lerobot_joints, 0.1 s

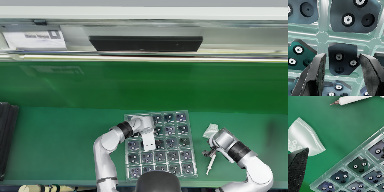R joints -101 -83 96 -16 -105 -70 -25, 228 -231 88, 0 0 -100, -75 67 0, 82. L joints -94 31 -102 25 4 -25 -62, 287 42 19, 0 2 -100, -20 98 2, 38. Camera 56 31 1057, 37 2 -93, 2 -100 -1
{"right_j1.pos": -100.5, "right_j2.pos": -83.1, "right_j3.pos": 96.4, "right_j4.pos": -15.9, "right_j5.pos": -104.6, "right_j6.pos": -70.5, "right_j7.pos": -25.4, "right_grip.pos": 99, "left_j1.pos": -93.8, "left_j2.pos": 30.6, "left_j3.pos": -101.8, "left_j4.pos": 25.5, "left_j5.pos": 4.1, "left_j6.pos": -25.1, "left_j7.pos": -62.0, "left_grip.pos": 46}

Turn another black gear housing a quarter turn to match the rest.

{"right_j1.pos": -100.5, "right_j2.pos": -83.1, "right_j3.pos": 96.4, "right_j4.pos": -15.9, "right_j5.pos": -104.6, "right_j6.pos": -70.5, "right_j7.pos": -25.4, "right_grip.pos": 100, "left_j1.pos": -93.8, "left_j2.pos": 30.5, "left_j3.pos": -101.9, "left_j4.pos": 25.5, "left_j5.pos": 4.1, "left_j6.pos": -25.1, "left_j7.pos": -61.9, "left_grip.pos": 45}
